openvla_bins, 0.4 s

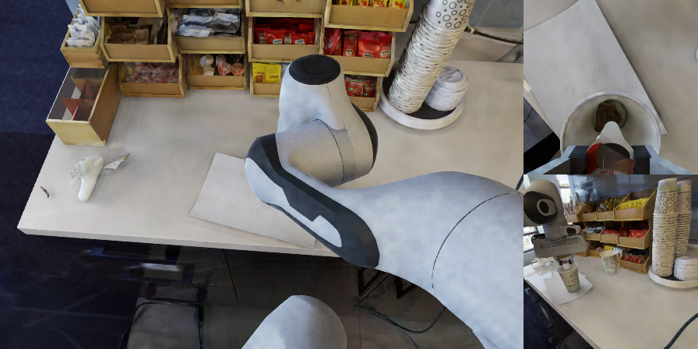R 70 -2 761, 0 49 87, 71 -61 35, 29. Camera 804, 0 -49 -87

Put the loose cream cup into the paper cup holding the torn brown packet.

128 132 136 128 128 128 82
